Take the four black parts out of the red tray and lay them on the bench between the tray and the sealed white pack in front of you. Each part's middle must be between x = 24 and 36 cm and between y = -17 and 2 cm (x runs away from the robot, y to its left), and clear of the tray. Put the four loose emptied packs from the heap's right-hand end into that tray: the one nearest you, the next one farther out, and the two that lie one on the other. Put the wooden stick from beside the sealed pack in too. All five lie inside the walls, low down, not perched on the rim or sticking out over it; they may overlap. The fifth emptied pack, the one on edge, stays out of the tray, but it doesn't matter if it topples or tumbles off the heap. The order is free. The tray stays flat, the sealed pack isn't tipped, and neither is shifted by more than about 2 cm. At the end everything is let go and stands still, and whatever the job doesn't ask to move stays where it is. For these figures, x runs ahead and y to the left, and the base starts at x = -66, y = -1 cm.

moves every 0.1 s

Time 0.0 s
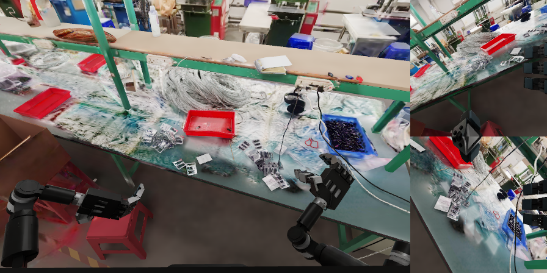C546 R611684373476574563403488478114e610646264 L393698357470534589595506530114e379645268 E500547

R499499500e500500500
R496496501502498501500e500500499 L502500499
R492490503504497501500e500500499 L502500498
R488485504505496502500e500500498
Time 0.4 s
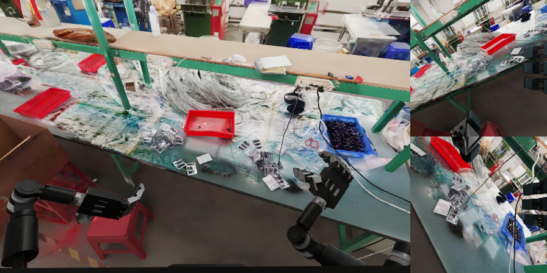C546 R608681374474571565404489474114e610646264 L393698357470534589595505531114e379645268 E500547

R483480505508494503500e500500497
R479475505509492502500e500500497
R477469504511491502500e500500495
R474464502513490503500e500500495
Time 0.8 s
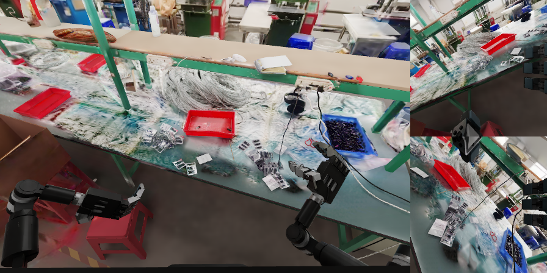C546 R599668376463559572408490461114e610646262 L393698357470534589595505531114e379645268 E500547

R472460500513489503500e500500495
R469455498514488503500e500500495
R468452495516488502500e499500495
R468450491517487501500e499500495
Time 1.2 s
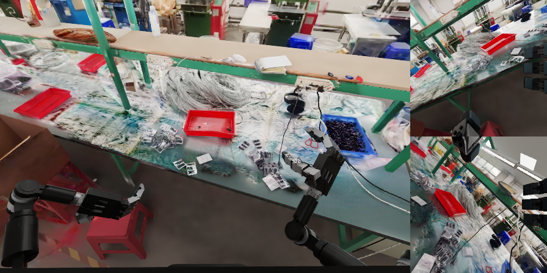C546 R585647375447539575418498443114e609646260 L393698357470534589595505531114e379645268 E500547

R467449486517485501500e500500493
R466448482517485500500e501500493
R467448477518485499500e500499494
R466451473518484497500e500499493
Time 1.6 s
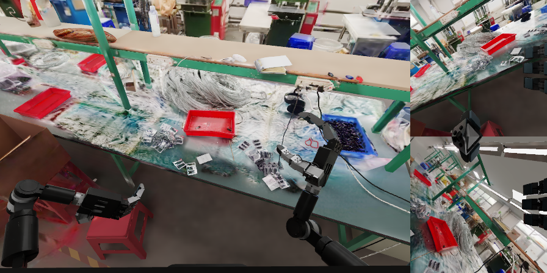C546 R570624366430519569433517427114e609646258 L393698357470534589595505531114e379645268 E500547

R467455470517484495500e500499492
R467459467517484494500e501499492
R467464464516483492500e501499493
R469471463514484490500e501499492
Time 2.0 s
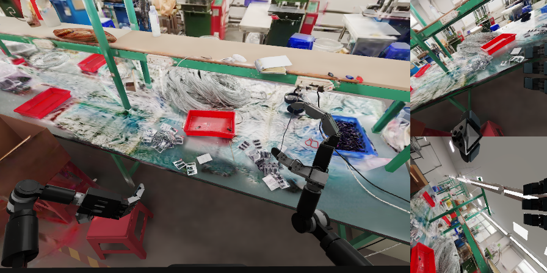C546 R555606351416511552456542420114e609645255 L393698357470534589595505531114e379645268 E500547

R470479464513485489500e501499493
R470487465512485487500e500499494
R472494467510486485500e501499493
R475501470508487484500e501499493
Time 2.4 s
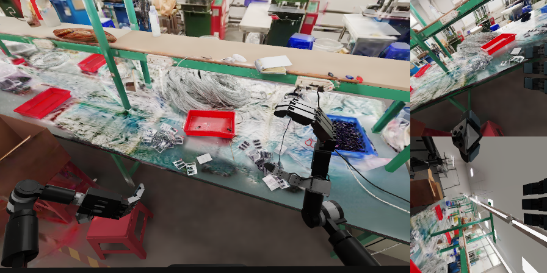C546 R543601335409521535485561423114e609645252 L393698357470534589595505531114e379645268 E500547

R476509473507489483500e501499494
R479516477505490482500e502499494
R484520482503491481500e502499494
R488525487501493480500e502499493
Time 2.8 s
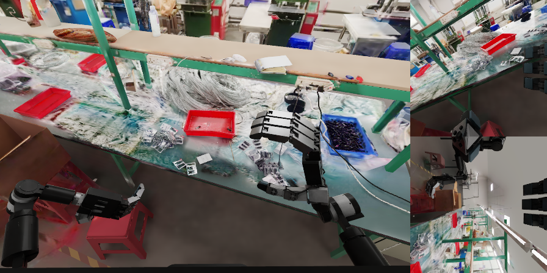C546 R534607325413543522514567427114e610644249 L393698357469534589595505531114e379645268 E500547

R492528491499495481500e502499493
R496530495498497481500e502499494
R501531499497498482500e502499494
R504531501496499483500e502499495
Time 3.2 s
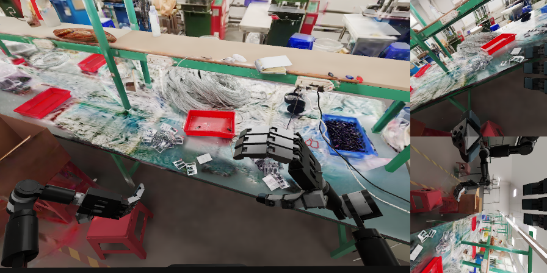C546 R533620323427566516536557426114e610644247 L393698357469534589595505531114e379645268 E500547

R507530503495500483500e502499495
R510529505494502484500e502499495
R512528507494503486500e502499495
R513525506495503488500e502499497
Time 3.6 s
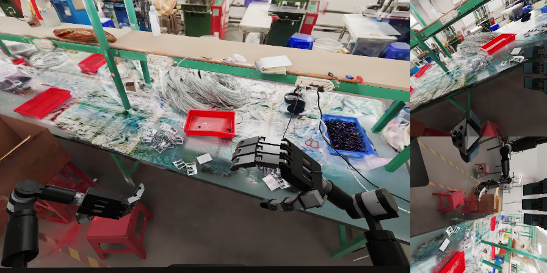C546 R537632325444582511546542421114e611643245 L393698357469534589595505531114e379645268 E500547

R514522506495503489500e502499497
R513519506495503490500e501499497
R512515506496503492500e501499498
R511512504497503494500e501499498
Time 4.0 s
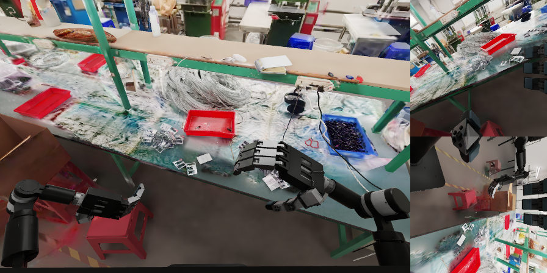C546 R542640327456590507548530417114e611643244 L393698357469534589595505531114e379645268 E500547

R508508503497502496500e501499498
R505504502498501498500e501500499
R503502502e501500499
hold
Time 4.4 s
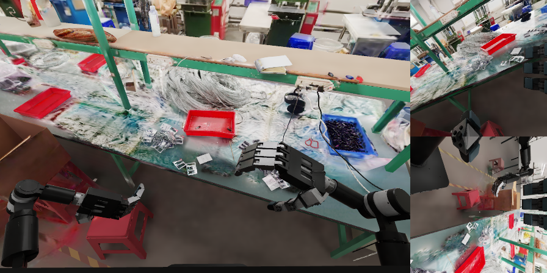C546 R543641327459591506548527416114e612643244 L393698357469534589595505531114e379645268 E500547

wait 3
R510504504499503497500 L500490500
R519508507498506493500 L500479500
R531513511496509489495 L501465501
R540517514494512486495 L500455501
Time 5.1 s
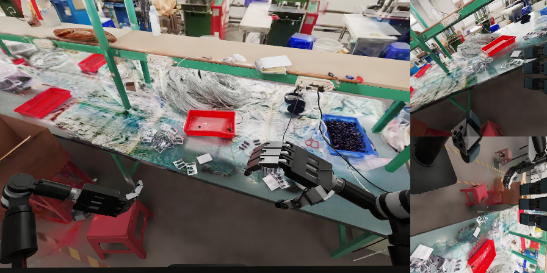C546 R553645331471595505541517411110e617642241 L393687356470535588595506530114e379645270 E500547

R549521518493514483500 L500445501
R553523519494515481495 L501440500
R549521517495513483493 L501439501e486492525
R543518515495512485500 L501438502e480489528
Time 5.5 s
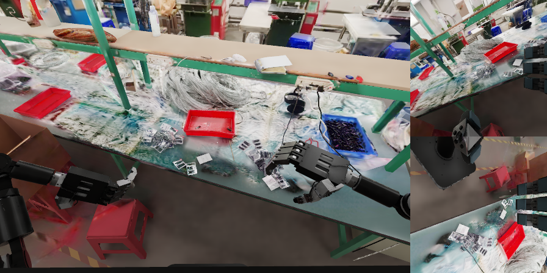C546 R574654338496600499524500403102e626639238 L393662356469536588595506531114e376643279 E500547

R531513512496509489500 L500445501
R521509508497506492500 L500452502
R510505504499503496500 L501465502e484488519
R503501501 L501475502e478490509
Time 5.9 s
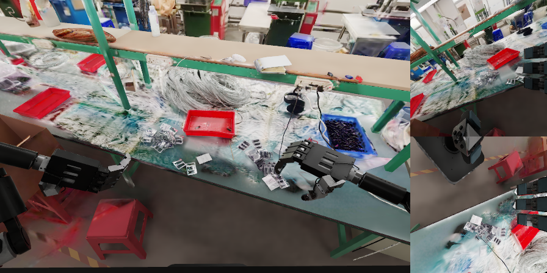C546 R582658341506600495516495401102e628638239 L393643357469535588595505531114e371638290 E500547

L500488500
L500497501
hold
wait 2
R500507501e500507501 L500507500e500507500
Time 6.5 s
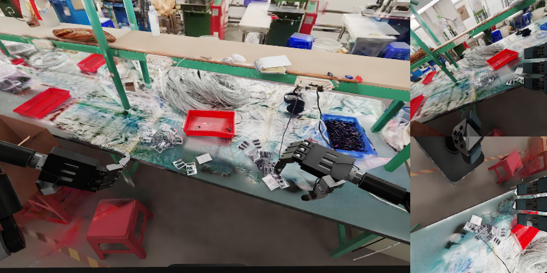C546 R582658341506600496516495401102e628639239 L393642357470535589595505530114e368638291 E500547

R500515500e500514501 L500514500e500514500
R500518500e500518500 L500518500e500518500
R500518500e501518501 L500518500e500518500
R500518500e501518501 L500518500e500518500
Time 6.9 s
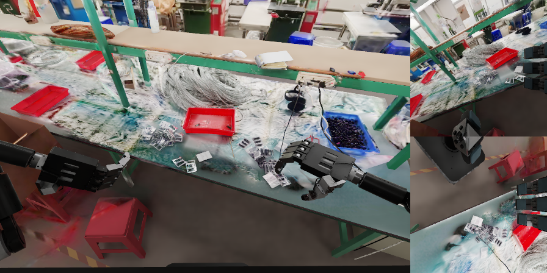C545 R585656344506600496518495402102e634637242 L397641357469535588595505532114e373636291 E500547

R500518500e500518501 L500518500e500518500
R500518500e500518501 L500518500e500518500
R500518500e500517501 L500518499e500517500
R500517500e500517501 L500518500e500517500
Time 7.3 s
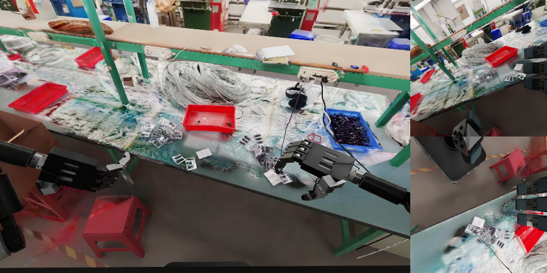C546 R580654338506600496518495402102e628635236 L391639351469535588595505532114e367634285 E500547

R500518500e500518501 L500517500e500517500
R500518500e500518501 L500517500e500518500
R500518500e500518501 L500518500e500518500
R500518500e500518501 L500518500e500518499
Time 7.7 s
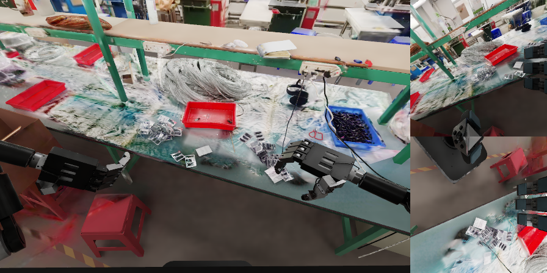C546 R582659339506600496518495402102e631640237 L394643352469535588595505532114e370639286 E500547

R500518500e500518501 L500518500e500518499
R500517500e501518501 L500518500e500518500
R500518500e501518501 L500518500e500518500
R500518500e500518501 L500518500e500518499
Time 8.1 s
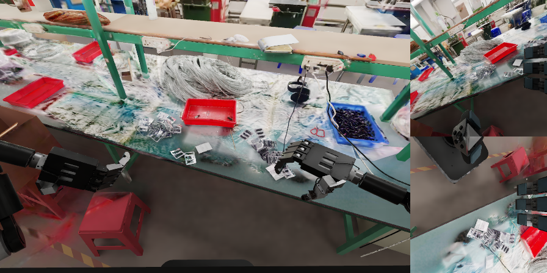C546 R583659340506600496517495402102e631640239 L395643354469535589595505532114e370638288 E500547

R500518500e500517501 L500518500e500517500
R500518500e500517501 L500518500e500517500
R500518500e500518501 L500518500e500518500
R500518500e500518501 L500518500e500518500
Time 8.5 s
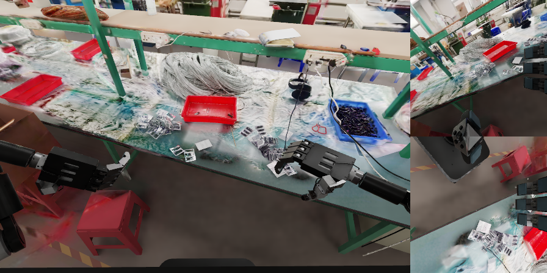C546 R583659339506600496515495401102e629640236 L394643357471535589595505530114e369639291 E500547

R500518500e500518501 L500518500e500518500
R500518500e500518501 L500517500e500517500
R500518500e500517501 L500517500e500517500
R500517500e500518501 L500518500e500518499
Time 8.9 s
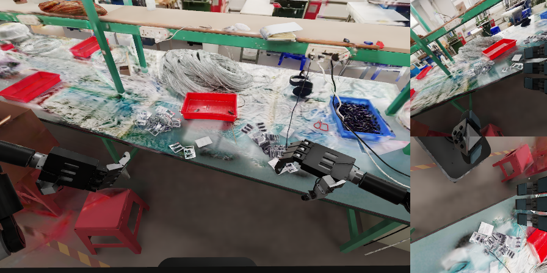C547 R583661339506600496516495401102e630642236 L395645356470535589595505530114e370640289 E500547

R500517500e501518501 L500518499e500518500
R500518500e501518501 L500518500e501518500
R500518500e500518501 L500518500e500518500
R500518500e500518501 L500518500e500518499
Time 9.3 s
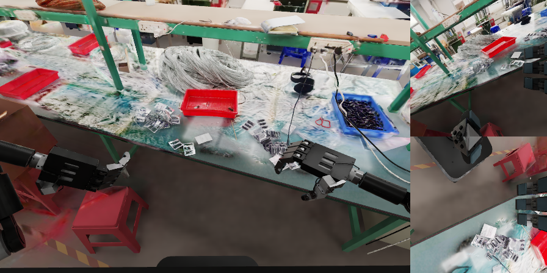C546 R585659342506600496518495402102e634640240 L396643355468535588595505532114e372639288 E500547

R500518500e500517501 L500518500e500518499
R500518500e500518501 L500518500e500518499
R500518500e500518501 L500518500e500518500
R500518501e500518501 L500518500e500518500
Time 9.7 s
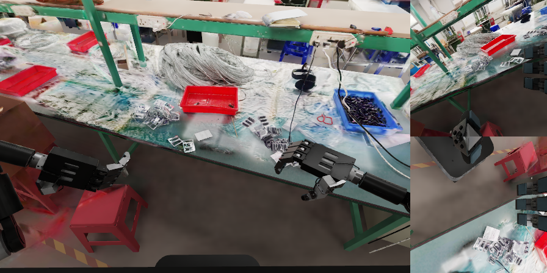C546 R585661341506600496517495402102e633642239 L396646355469535589595505531114e372641288 E500547

R500518501e500518501 L500518500e500518500
R500518500e500517500 L499518500e500518500
R500518500e500517500 L499518499e500518500
R500518500e500518500 L500518499e500518500
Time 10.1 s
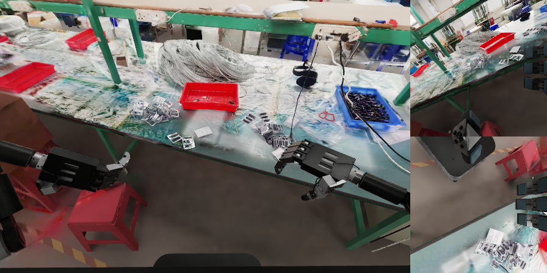C547 R580660339506600496517495402102e628641237 L391644353469534589595505531114e367639286 E500547

R500512500e500512500 L500512500e500512500
R500506500e500506500 L500506500e500506500
R500503500e500503500 L500502500e500503501
R499502500e501504501 L500503500e500503501
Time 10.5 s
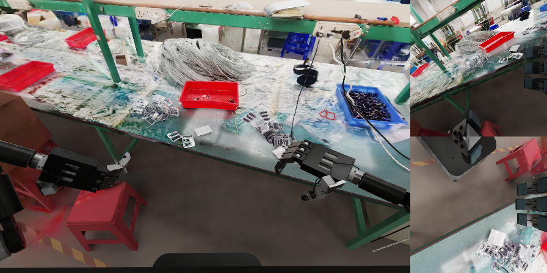C546 R584658340506600496517495402102e631639238 L396642355470534589595505530114e371637288 E500547

R499502500e501505501 L500503500e499504501
R500503500e501506501 L500503500e499505502
R501505500e501505500 L500504500e499504500
R500503500e501504501 L500503500e499503500
